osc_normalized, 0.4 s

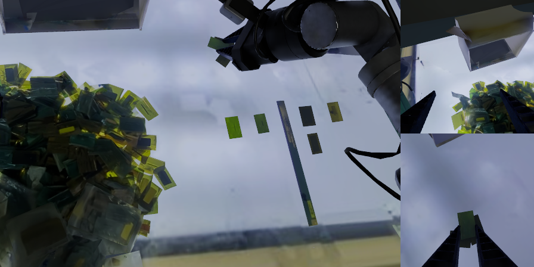R 559 -124 18, 34 41 -85, 81 -58 5, 24. L 445 320 227, 81 -21 -55, -27 -96 -3, 103. Camera 159 193 847, 26 -27 -93, -15 -96 24

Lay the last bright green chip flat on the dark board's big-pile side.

[-0.236, -0.066, 0.169, 0.015, -0.021, -0.289, 0.65, 0.000, 0.000, 0.000, 0.000, 0.000, 0.000, -1.00]
